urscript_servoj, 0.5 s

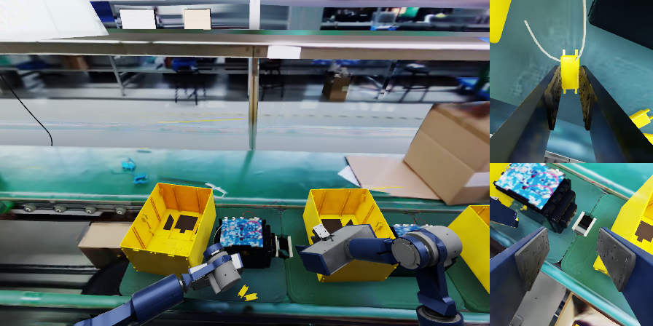R joints -91 87 82 -134 14 98 -13, 458 -177 254, 51 29 -81, 49 -87 0, 49. L joints -102 -109 144 -59 11 79 -77, 457 92 14, 17 6 -98, 31 -95 0, 17. Torso joints 646. Base. Camera 115 0 854, 76 0 -65, 0 -100 0
servoj([-1.5958, 1.5182, 1.4256, -2.3370, 0.2526, 1.7058, -0.2331]) # right
rq_move(109) # right
servoj([-1.7775, -1.9097, 2.5156, -1.0278, 0.1982, 1.3796, -1.3369]) # left
rq_move(206) # left
set_torso([0.646])
set_base([0.000, 0.000, 0.0000])

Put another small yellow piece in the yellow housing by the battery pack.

rq_move(112) # right
servoj([-1.7789, -1.9470, 2.5296, -1.0241, 0.2051, 1.4081, -1.3541]) # left
rq_move(218) # left
